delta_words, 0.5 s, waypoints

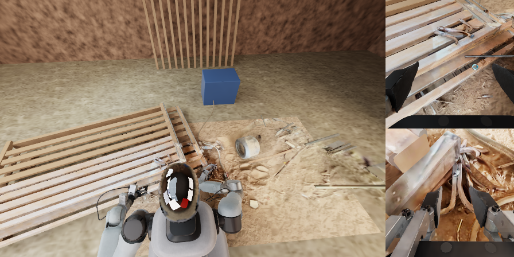R 152 1475 604, 37 67 64, 86 1 -51, 35. L -390 1126 375, 17 58 80, 98 0 -21, 92. Camera 1562, 0 77 63, 100 1 0

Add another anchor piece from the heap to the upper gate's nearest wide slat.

R right 14 down 40 away 7 cw 3 open 1
